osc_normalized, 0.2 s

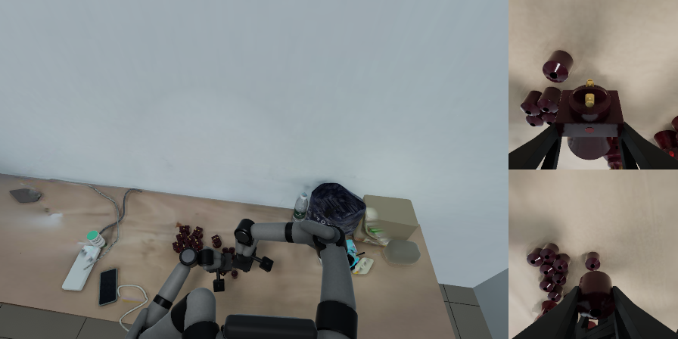R 315 75 176, 1 -1 -100, -95 32 -1, 28. L 343 173 94, 23 -8 -97, -10 99 -11, 47. Camera -123 33 1240, 67 2 -74, 4 -100 1

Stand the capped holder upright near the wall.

[0.000, 0.000, 0.000, 0.000, 0.000, 0.000, 1.00, -0.007, -0.014, 0.002, -0.135, 0.136, 0.121, 0.95]
